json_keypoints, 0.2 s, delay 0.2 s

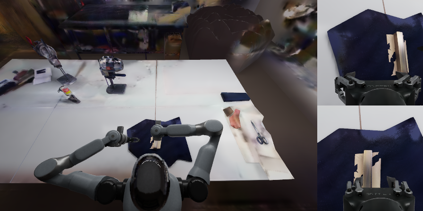R 440 -36 152, 38 -4 -93, -11 -99 0, 61. L 385 166 153, 31 -34 -89, -12 -94 32, 101. Camera -82 -27 1207, 63 -1 -77, -2 -100 0
{"right": {"points": [394.5, -30.8, 263.6, 444.2, 4.3, 152.5, 435.0, -76.2, 152.5]}, "left": {"points": [347.3, 207.1, 259.9, 377.4, 109.2, 172.8, 392.2, 223.1, 134.2]}}

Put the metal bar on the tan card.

{"right": {"points": [395.6, -32.4, 262.7, 445.4, 2.9, 151.5, 435.6, -78.8, 151.5]}, "left": {"points": [347.3, 207.1, 259.9, 377.4, 108.9, 172.8, 392.2, 223.5, 134.1]}}
